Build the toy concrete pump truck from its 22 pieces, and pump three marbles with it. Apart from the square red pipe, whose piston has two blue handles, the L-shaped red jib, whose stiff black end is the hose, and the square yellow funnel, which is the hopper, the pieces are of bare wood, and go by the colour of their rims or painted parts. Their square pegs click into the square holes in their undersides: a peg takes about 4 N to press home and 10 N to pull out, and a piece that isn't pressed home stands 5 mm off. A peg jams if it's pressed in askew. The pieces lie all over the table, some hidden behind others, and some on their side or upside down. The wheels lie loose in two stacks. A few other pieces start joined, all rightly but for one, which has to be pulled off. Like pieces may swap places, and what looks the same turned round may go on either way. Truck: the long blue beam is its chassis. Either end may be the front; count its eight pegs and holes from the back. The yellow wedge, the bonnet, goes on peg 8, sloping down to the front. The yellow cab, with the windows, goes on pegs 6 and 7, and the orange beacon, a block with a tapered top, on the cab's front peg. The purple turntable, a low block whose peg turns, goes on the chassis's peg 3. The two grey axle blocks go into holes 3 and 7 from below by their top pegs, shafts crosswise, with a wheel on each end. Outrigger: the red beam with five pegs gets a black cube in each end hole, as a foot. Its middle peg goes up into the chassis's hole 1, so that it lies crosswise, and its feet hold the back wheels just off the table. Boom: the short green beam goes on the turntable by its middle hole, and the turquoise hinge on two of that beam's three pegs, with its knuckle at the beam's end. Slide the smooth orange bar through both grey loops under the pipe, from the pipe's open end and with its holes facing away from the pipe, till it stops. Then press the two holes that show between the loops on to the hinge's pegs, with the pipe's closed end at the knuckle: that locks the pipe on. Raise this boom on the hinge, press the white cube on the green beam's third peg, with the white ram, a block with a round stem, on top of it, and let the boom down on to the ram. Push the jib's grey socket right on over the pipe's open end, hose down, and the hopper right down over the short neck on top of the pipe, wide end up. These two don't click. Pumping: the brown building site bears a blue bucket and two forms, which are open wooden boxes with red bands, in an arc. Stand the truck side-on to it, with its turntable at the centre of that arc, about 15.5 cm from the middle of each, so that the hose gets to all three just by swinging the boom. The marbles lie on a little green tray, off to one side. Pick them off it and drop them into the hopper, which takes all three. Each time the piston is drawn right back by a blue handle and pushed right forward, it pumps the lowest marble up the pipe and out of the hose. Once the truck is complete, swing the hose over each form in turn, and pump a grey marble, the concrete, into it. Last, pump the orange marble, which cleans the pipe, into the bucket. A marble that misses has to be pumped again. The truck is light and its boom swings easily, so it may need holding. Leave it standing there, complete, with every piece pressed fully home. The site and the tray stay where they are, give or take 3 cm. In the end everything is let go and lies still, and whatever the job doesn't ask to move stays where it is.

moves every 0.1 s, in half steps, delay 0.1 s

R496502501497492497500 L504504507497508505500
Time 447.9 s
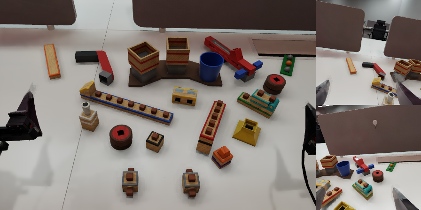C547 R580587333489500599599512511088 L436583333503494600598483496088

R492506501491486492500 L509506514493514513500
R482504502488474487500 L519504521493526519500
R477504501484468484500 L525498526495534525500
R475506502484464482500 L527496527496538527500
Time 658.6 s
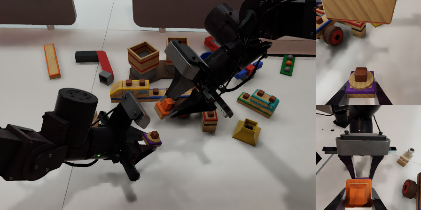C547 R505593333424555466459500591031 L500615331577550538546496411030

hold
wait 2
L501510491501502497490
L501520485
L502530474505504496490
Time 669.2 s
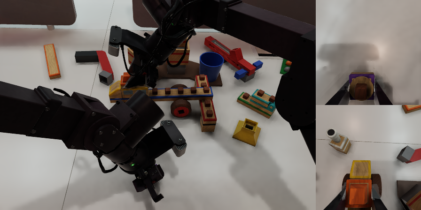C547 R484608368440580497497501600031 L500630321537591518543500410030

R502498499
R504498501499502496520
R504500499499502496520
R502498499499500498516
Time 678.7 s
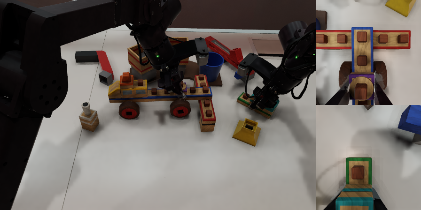C547 R567629371474594520565502576032 L516613370545589500503498400031

L497514503
L497514503502500506490
L495514504502500506490
L495518504502498506490
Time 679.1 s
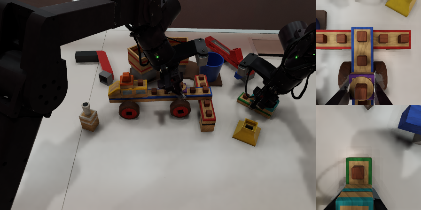C547 R567629371474594520565502576032 L516614370545589499503498400031

L495520504502500506490
L495520504502500508490
L495518504502498508490
L495518504502498508490
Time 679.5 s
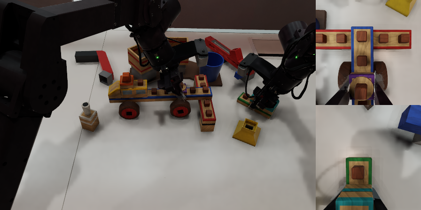C547 R567629371474594520565502576032 L516614370545589500503498400031

L495518504502500506490
L495516504
L495514504
L494516502
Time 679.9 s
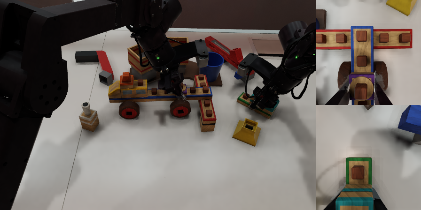C547 R567629371474594520565502576032 L516614370545590500503499400031

L494516502
L495514504
L495514504
L494516502
L494516502
L495514504
L495510504
L496506501
L498502501
L498498501
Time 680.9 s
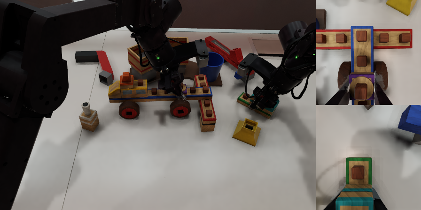C547 R567629371474595520565502576032 L516614370544590500503499400031

L498500501501498504520
L497500499501498504520
L500500500501500502516
hold
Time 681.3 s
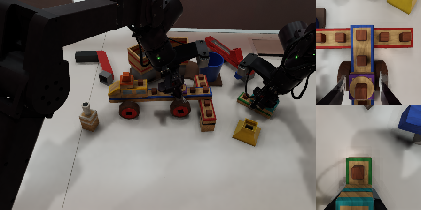C547 R567629371474595520565502576032 L516615370543590500503499400049

hold
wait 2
L496470499
L491444499
L480430502502494499500
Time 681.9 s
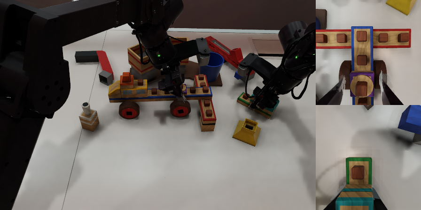C547 R567629371474595520565502576032 L516610370543590500503499400049

L467430502502486499500
L464430505502484499500
L452440513506472498500
L439456513505462496500
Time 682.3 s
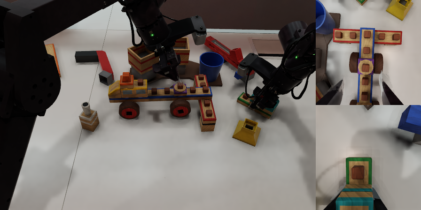C547 R567629371474595520565502576032 L510598370543590506512500401049

R500480500 L435466521509456495500
R500458500 L438472528511456494500
R497432503 L443478526511458494508
R494416508 L447480523511460494508
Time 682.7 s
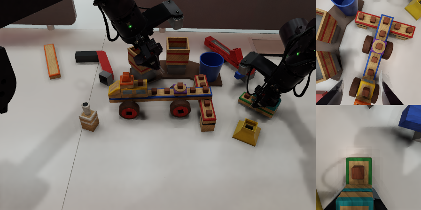C547 R568624371475595518565503576032 L497594373541589521538504408053

R495434506 L462484518509470495505
R480440504503490501490 L460482521509470495500
R466434505503482501490 L452484521509466495500
R466446506503484501490 L459484517509472495500
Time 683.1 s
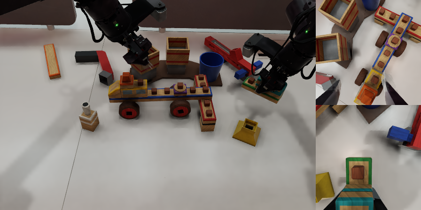C547 R565611372475595519562501579032 L490592375538587532556506417057

R453464504501476502490 L456484520509470495500
R439470507499466503490 L448488523509464495500
R448476508501472502490 L462488518510472497500
R446478507501472502490 L456492520510468497500
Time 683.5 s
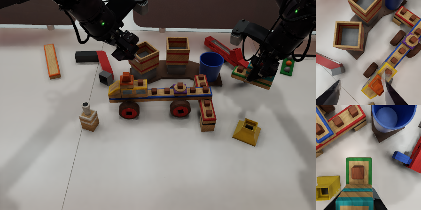C547 R556605373472595513547501588032 L481590378532585542571508430057

R436478510501466502490 L446498521511462494500
R449482506501474504490 L460496519509472495500
R449484504499472504490 L455500525509470495500
R438478511501466502490 L447508523511466494500
